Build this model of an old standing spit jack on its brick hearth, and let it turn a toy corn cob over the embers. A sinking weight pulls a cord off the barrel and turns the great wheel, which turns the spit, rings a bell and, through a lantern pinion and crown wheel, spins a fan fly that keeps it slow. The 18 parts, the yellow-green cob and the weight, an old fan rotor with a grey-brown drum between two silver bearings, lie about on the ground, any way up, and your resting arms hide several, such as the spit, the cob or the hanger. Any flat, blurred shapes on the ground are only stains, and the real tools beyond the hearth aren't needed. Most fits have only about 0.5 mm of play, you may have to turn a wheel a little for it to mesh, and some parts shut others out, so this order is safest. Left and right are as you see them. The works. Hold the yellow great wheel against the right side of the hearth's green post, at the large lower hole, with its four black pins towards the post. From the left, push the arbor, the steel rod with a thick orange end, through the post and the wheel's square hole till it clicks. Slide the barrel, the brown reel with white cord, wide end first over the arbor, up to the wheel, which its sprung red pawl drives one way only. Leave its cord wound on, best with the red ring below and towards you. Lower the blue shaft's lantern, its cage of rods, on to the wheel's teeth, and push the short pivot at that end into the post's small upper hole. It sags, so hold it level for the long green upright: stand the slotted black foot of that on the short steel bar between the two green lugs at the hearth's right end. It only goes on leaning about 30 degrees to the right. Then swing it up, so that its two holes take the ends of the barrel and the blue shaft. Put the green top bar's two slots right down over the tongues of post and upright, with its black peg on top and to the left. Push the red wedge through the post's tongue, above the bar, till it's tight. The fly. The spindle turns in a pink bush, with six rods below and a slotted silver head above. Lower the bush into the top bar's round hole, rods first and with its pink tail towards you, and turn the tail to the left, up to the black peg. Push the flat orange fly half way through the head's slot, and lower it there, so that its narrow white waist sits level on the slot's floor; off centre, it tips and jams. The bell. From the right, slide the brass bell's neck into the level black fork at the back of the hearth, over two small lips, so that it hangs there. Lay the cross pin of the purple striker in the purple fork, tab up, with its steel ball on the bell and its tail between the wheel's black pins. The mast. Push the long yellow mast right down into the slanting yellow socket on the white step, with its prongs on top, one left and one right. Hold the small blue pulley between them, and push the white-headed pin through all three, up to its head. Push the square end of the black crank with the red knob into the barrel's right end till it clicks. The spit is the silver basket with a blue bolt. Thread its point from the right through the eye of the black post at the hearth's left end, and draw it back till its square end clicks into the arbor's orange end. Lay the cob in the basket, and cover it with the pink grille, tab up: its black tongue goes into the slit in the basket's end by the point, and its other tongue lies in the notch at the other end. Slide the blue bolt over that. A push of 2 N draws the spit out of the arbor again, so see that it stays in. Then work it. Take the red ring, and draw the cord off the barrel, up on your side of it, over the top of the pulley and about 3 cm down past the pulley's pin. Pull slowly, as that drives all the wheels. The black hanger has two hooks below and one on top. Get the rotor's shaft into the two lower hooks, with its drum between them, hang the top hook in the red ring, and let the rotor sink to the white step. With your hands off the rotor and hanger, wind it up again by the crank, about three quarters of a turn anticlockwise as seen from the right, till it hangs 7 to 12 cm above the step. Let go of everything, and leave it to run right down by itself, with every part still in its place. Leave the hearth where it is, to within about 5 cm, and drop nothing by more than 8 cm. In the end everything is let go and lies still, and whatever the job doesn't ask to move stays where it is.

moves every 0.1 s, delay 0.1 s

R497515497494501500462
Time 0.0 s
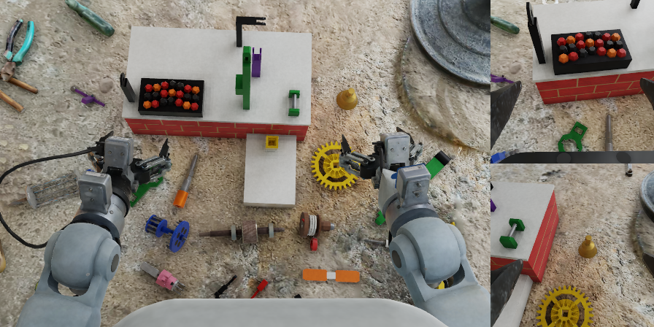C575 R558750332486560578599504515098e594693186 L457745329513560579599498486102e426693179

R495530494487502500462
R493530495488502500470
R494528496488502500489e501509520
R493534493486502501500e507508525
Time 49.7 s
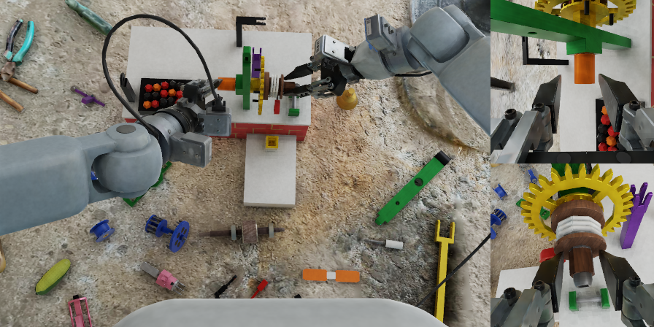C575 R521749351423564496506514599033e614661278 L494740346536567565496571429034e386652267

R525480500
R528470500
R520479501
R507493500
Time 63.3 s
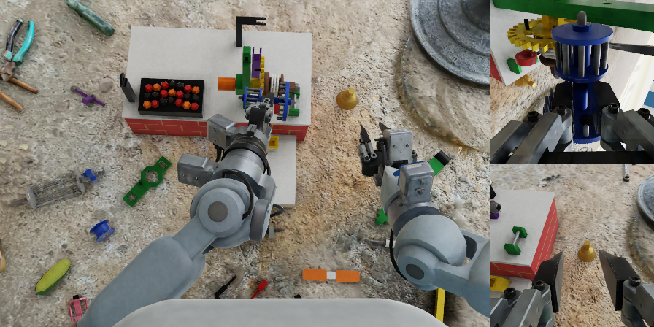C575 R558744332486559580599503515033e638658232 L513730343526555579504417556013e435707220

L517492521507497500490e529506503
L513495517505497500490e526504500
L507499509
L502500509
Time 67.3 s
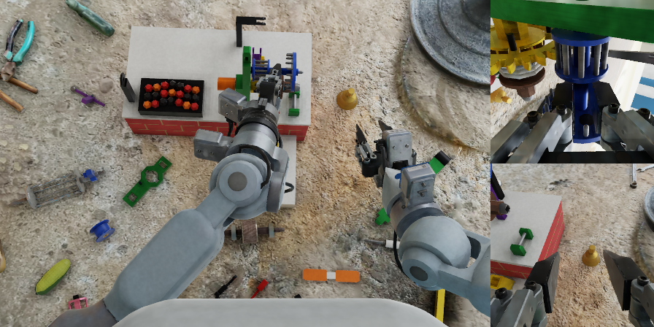C575 R558744332479555581597499526057e640655231 L516732357524549584502414550013e441708226

R508514493505484494507 L494500502
R508512494506484494500 L494500502
R509514493506484493500 L494500502
R508514493505484493500 L494500502
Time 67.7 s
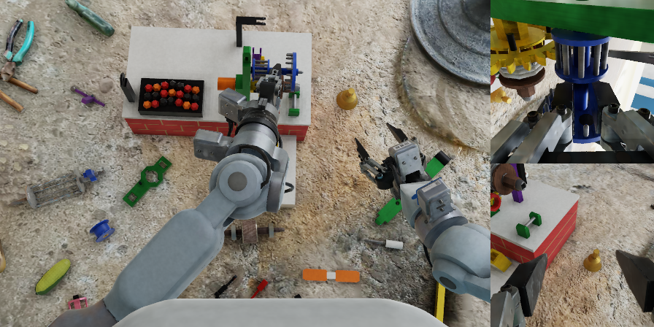C575 R559749328461550578585487551063e642650229 L516732357524549584502414550013e441708226

R509513494505484493500 L494500502
R509511497506484493500 L494500502
R509511497506484493500 L494500502
R509511497506484493500 L494500502
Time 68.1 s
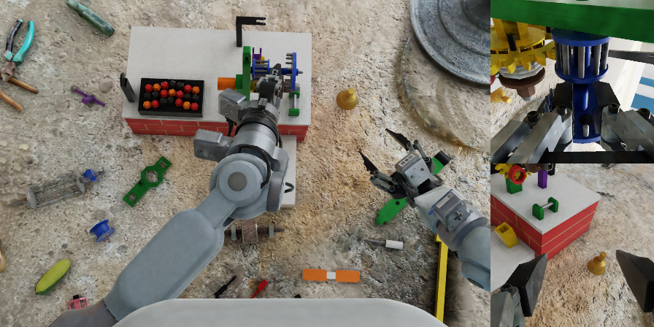C575 R561753325447547571569475568063e642648230 L516732357524549584502414550013e441708226

R509511497505484492500 L494500502
R509511497504485490500 L494500502
R508510498504485489500 L494500502
R508510498504486488500 L494500502
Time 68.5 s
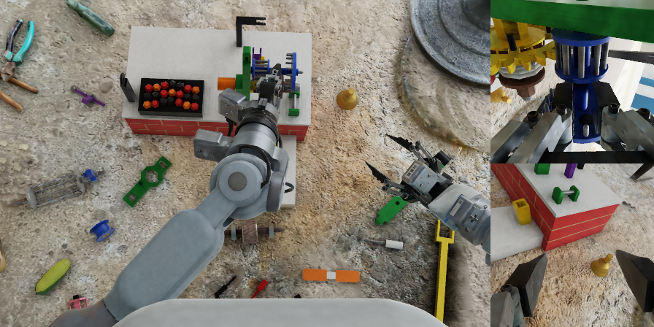C575 R563757323439550562550464579063e642648231 L516732357524549584502414550013e441708226

R509510498503487487500 L494500502
R507510497502487487500 L494500502
R507509498502487486500 L494500502
R507510498503487486500 L494500502
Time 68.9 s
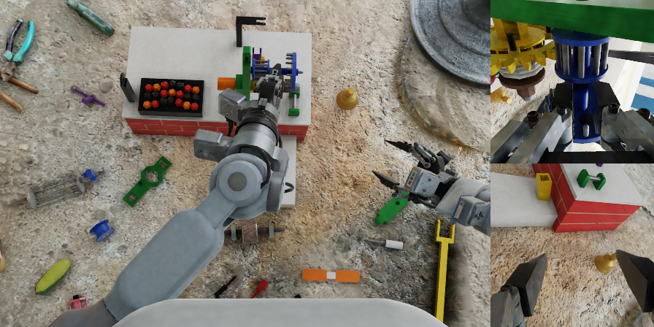C575 R566762321439560551525453585063e642647232 L516732357524549584502414550013e441708226

R506509497503487487500e500500500 L494500502
R506510497502488486500 L494500502
R506509498502488486500 L494500502
R503508497502489486500 L494500502
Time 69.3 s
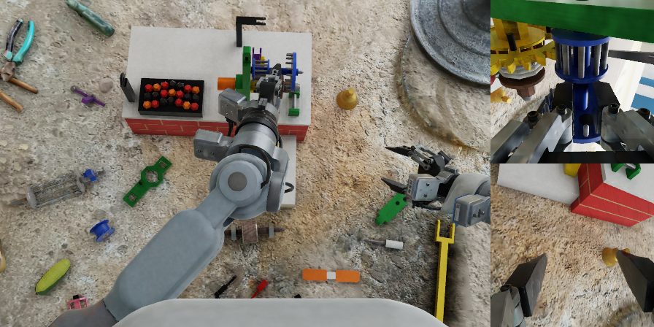C575 R570768318443571542498448585063e643646233 L516732357524549584502414550013e441708226

R504507499502490485500 L494500502
R502508496502491484500 L494500502
R503508497502492484500 L494500502
R501508495501493483500 L494500502
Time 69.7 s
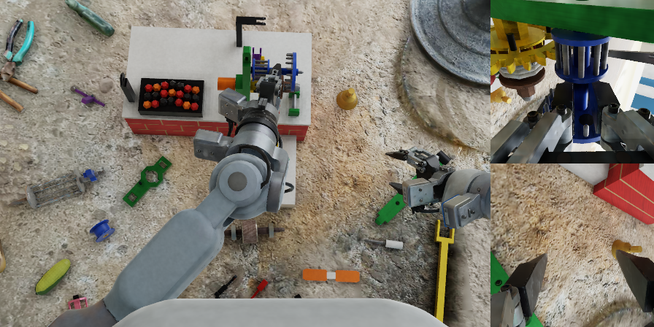C575 R574773316459583537472450582063e642646234 L516732357524549584502414550013e441708226

R501508496502494483500 L494500502
R498507495502494484500 L494500502
R499508494501494483500 L494500502
R499508495501494483500 L494500502
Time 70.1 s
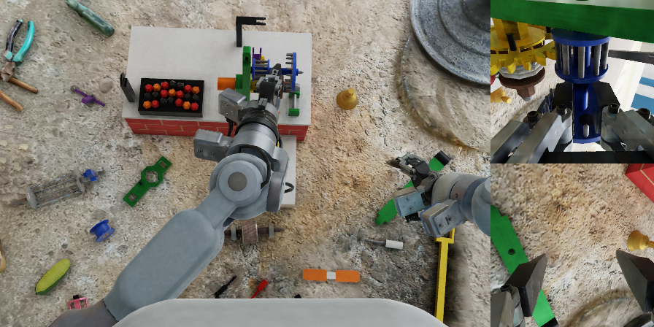C575 R578777314477590537455456578063e642648236 L516732357524549584502414550013e441708226

R498508496502494483500 L494500502
R500509495502496483500 L494500502
R499509494502497483500 L494500502
R500510494503498483500 L494500502
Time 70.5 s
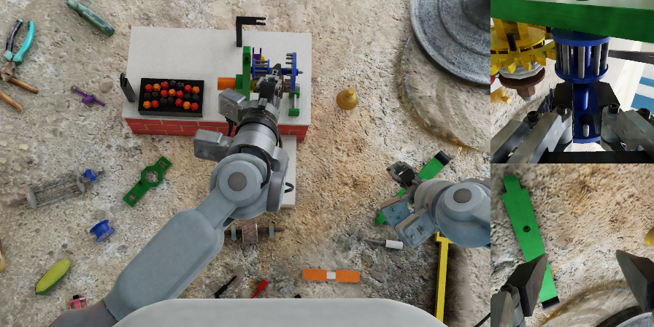C575 R581781313502591540439469573063e638655240 L516732357524549584502414550013e441708226

R500511494503499483500e486528507 L494500502
R501511493503501482500e483532506 L494500502
R501512492504502483500 L494500502
R502513491504502483500 L494500502
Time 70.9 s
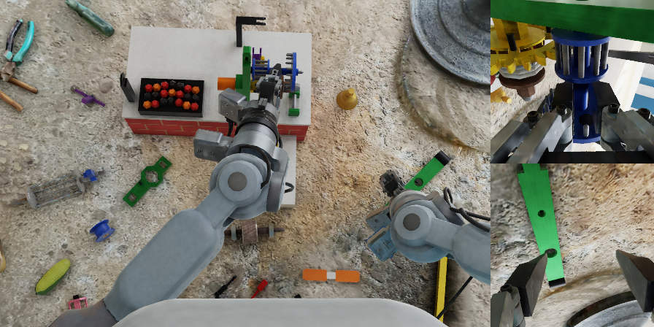C575 R583784312523586546434479572063e632665243 L516732357524549584502414550013e441708226

R504515490503503482500 L494500502
R501509494502502490500e483527494 L494500502
R501508495502501492500e484525488 L494500502
R507508494503503489500 L494500502
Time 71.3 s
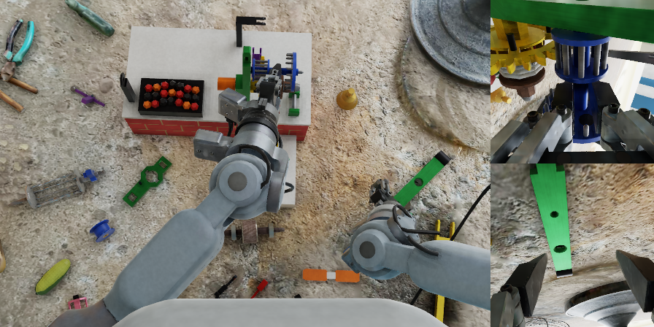C575 R586787310540577549432489573063e624676244 L516732357524549584502414550013e441708226

R501510494502503490500 L494500502
R501507496501502494500 L494500502
R503505498501501494500e487516487 L494500502
R503505498502501492500e483520485 L494500502
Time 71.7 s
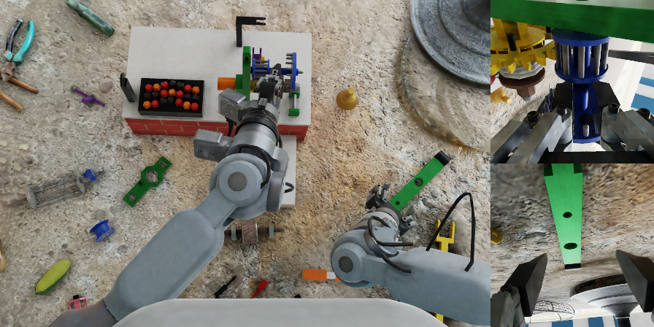C575 R587789309551569551432495574063e617684241 L516732357524549584502414550013e441708226

R502508493502503492500 L494500502
R503508494502503492500 L494500502
R502505497501501495500e488512491 L494500502
R501503498e494506490 L494500502
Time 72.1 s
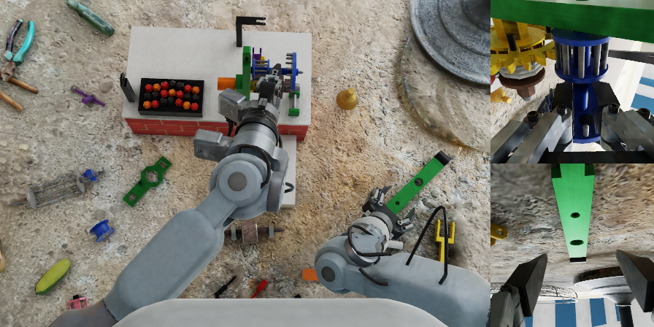C575 R587790307558563552434499575063e612689238 L516732357524549584502414550013e441708226

R501502498 L494500502
L494500502
L494500502
L494500502
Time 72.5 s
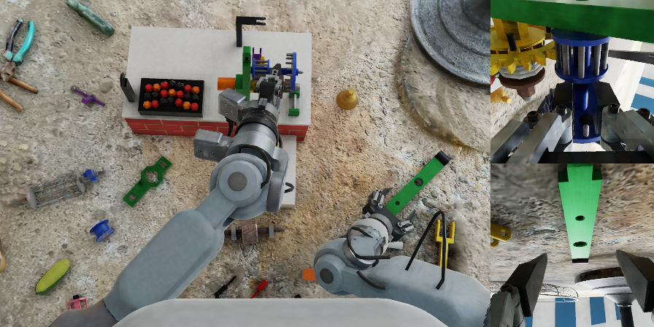C575 R588791307558563552434499575063e612690236 L516732357524549584502414550013e441708226

L494500502
L494500502
L494500502
L494500502
R506509505501500499483 L494500502
R510517509502500499483 L494500502
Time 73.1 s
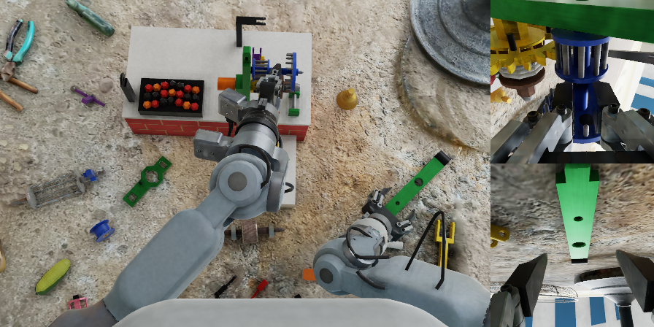C575 R588792308558563553433499575060e610691235 L516732357524549584502414550013e441708226

R513518508502501498487e488511487 L494500502
R512513507501501498495e488511482 L494500502
R511512503 L494500502
R511509504 L494500502
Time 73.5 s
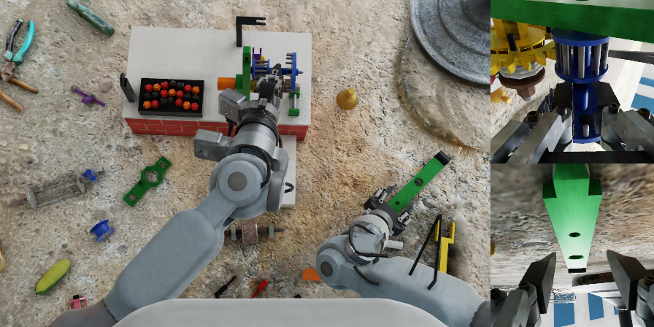C575 R592798311559561553434499575047e606695231 L516732357524549584502414550013e441708226

R506505504e493505487 L494500502
R504503504e491507483 L494500502
R505505501 L494500502
R507505501 L494500502
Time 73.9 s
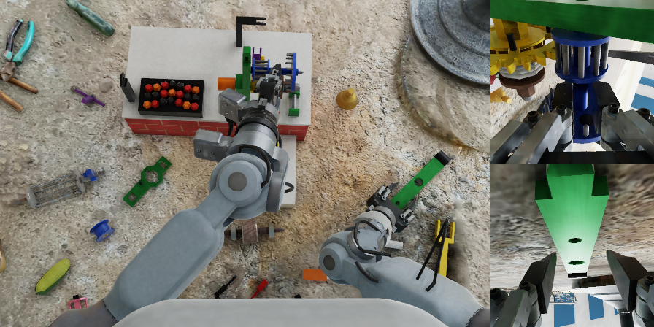C575 R594800313559561553434499575047e604697227 L516732357524549584502414550013e441708226

R506505503e492505488 L494500502
R505505504e490506486 L494500502
R505504500 L494500502
R503501499 L494500502
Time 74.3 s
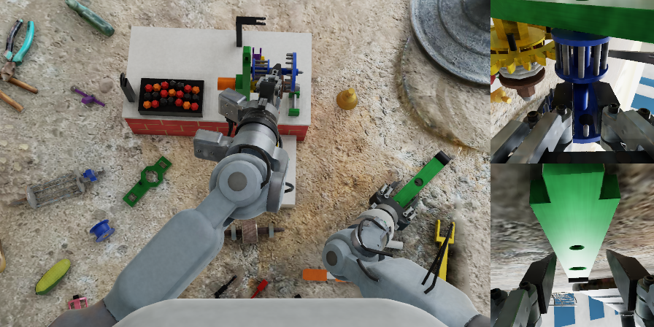C575 R595802314559561553434499575047e602698224 L516732357524549584502414550013e441708226

R500500501e498501496 L494500502
R500500500500500500460 L494500502
R500500499500500500460 L494500502
R501500500500500500464 L494500502
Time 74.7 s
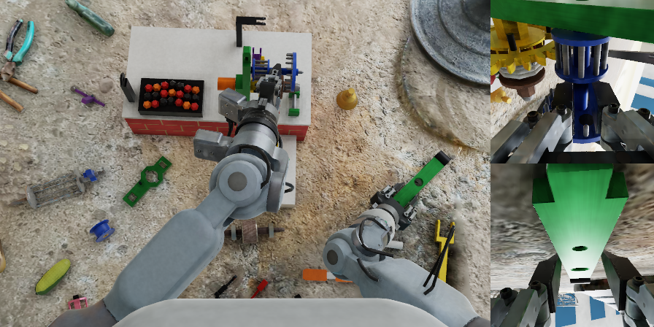C575 R595802314559561553434499575030e601698224 L516732357524549584502414550013e441708226

R500500500500500500471 L494500502
R500500500500500500471 L494500502
R500500500500500500471 L494500502
L494500502
L494500502
L494500502
L494500502
L494500502
L494500502
L494500502
L494500502
R499477502499501503490 L494500502
R497454503498501505490 L494500502
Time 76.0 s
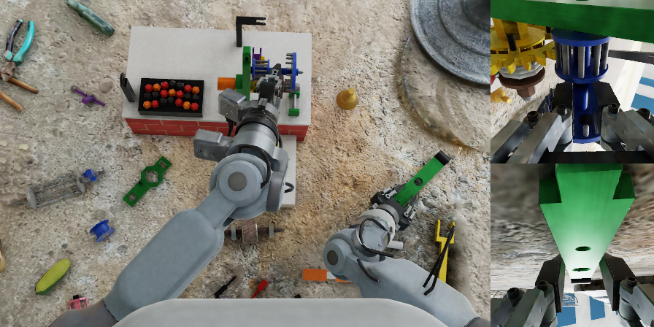C575 R596797313559563551435500576030e605696223 L516732357524549584502414550013e441708226

R490454512498502512490 L494500502
R482469514497503518490e514490491 L494500502
R483476516496504519490e509493493 L494500502
R486478515496505518490 L494500502
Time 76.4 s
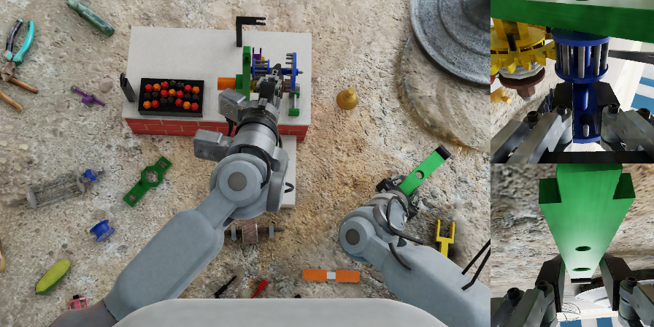C575 R589787316545579542440492579030e612691221 L516732357524549584502414550013e441708226

R487477517496504518490 L494500502
R487477519496504518490 L494500502
R489476520496504517490 L494500502
R488477519496505518490 L494500502
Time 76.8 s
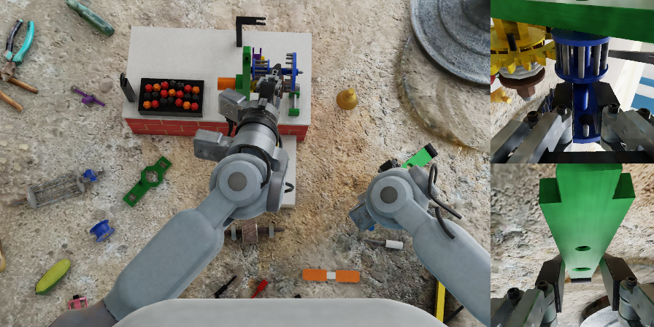C575 R583782319527591533446486583030e615689223 L516732357524549584502414550013e441708226

R489477518496505518490 L494500502
R490478518496505517490 L494500502
R491478517496504517490 L494500502
R491480517495504517490e507493514 L494500502
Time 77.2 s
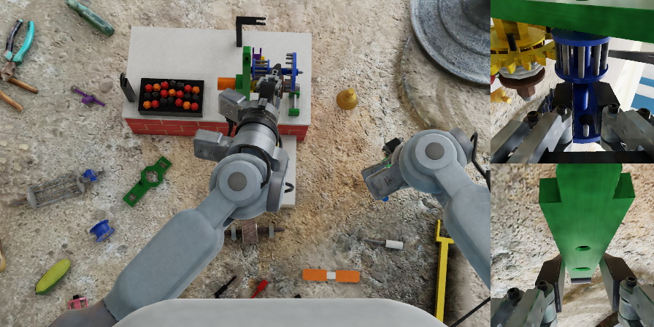C575 R576775323503597523456481588030e616688226 L516732357524549584502414550013e441708226

R493480517495505517490e508492516 L494500502
R493480517495505517490 L494500502
R492481516495505517490 L494500502
R491482516495505517490 L494500502
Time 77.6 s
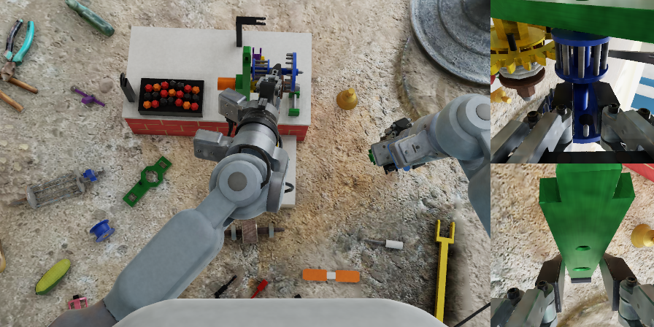C575 R570768328476596513468480593030e618686232 L516732357524549584502414550013e441708226

R490482516495505517490e505493518 L494500502
R490482515494505518490e507490520 L494500502
R492482515494504517490 L494500502
R491483514494504517490 L494500502
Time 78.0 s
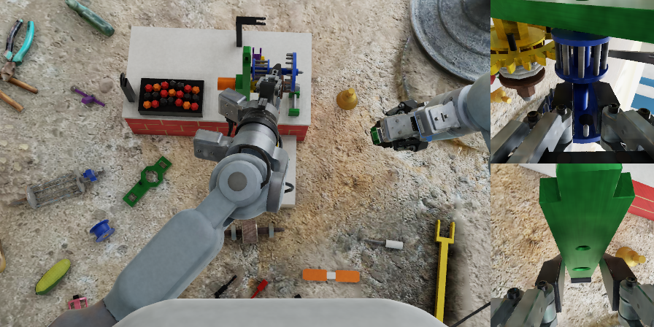C575 R563761332452588506479482596030e618684239 L516732357524549584502414550013e441708226

R489482515494505518490e501494518 L494500502
R490482515494505518490e504491519 L494500502
R492484514494505516490 L494500502
R490484513494505517490 L494500502
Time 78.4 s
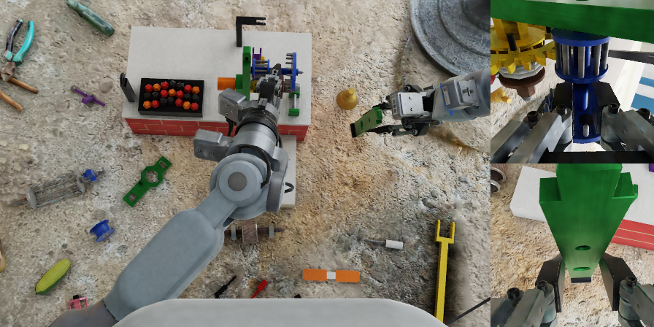C575 R558755336434575502488487598030e617683245 L516732357524549584502414550013e441708226

R488483514494504518490e497496519 L494500502
R489482515494505518490e499492521 L494500502
R491484513494504517490 L494500502
R489485511494504517490 L494500502
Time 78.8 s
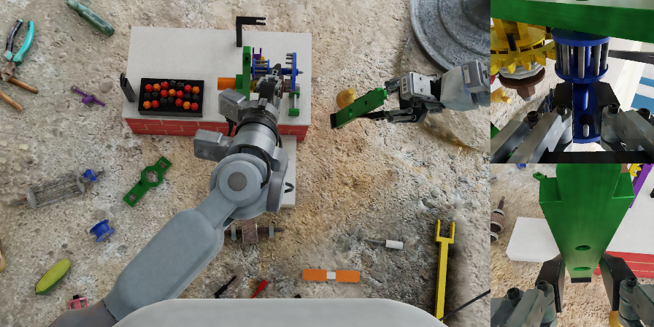C575 R551747340415553500497496600030e613683253 L516732357524549584502414550013e441708226

R486484515494505518490 L494500502
R485482519494505518490e489496525 L494500502
R487489518496503510490e496491523 L494500502
R492499512 L494500502
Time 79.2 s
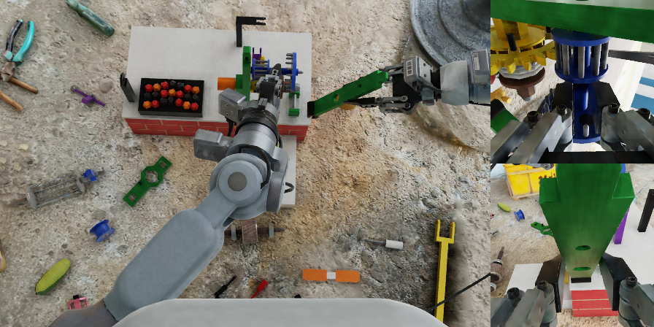C575 R545741345407537501502503600030e609683259 L516732357524549584502414550013e441708226

R492498510 L494500502
R493497509 L494500502
R494498508501500501490e503491510 L494500502
R495498507e504489510 L494500502
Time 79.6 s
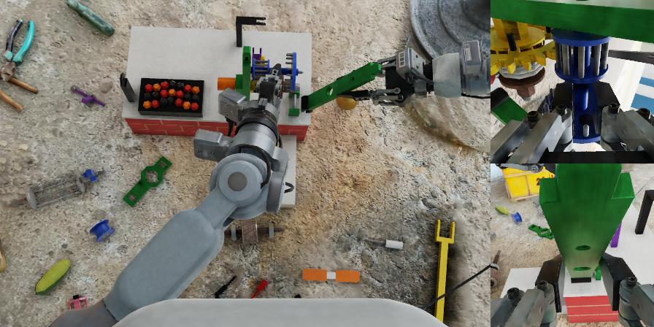C575 R542741348406535501502503600030e608681263 L516732357524549584502414550013e441708226

R496500505 L494500502
R496498507 L494500502
R496497506 L494500502
R498498503 L494500502
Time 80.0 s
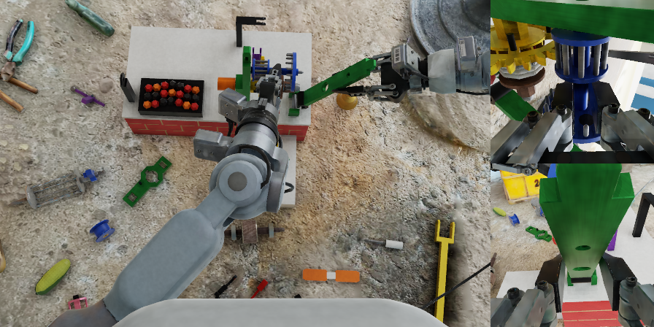C575 R540741350407536501502503600030e608679266 L516732357524549584502414550013e441708226

R500498502e504494503 L494500502
R500498502e504494503 L494500502
L494500502
R500498501 L494500502
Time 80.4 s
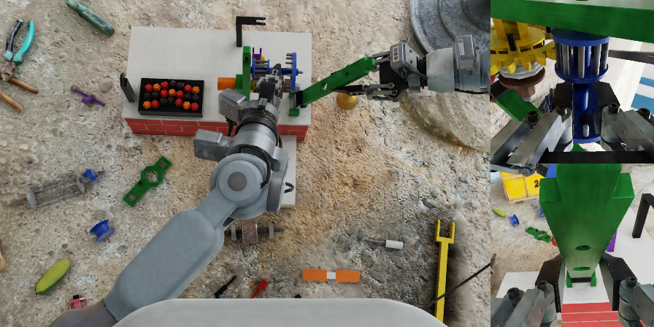C575 R540742350407536500502503600030e609678266 L516732357524549584502414550013e441708226

R500497502 L494500502
R500497502 L494500502
R499497502 L494500502
R499497502 L494500502
R499497502 L494500502
R499497502 L494500502
R499497501 L494500502
L494500502
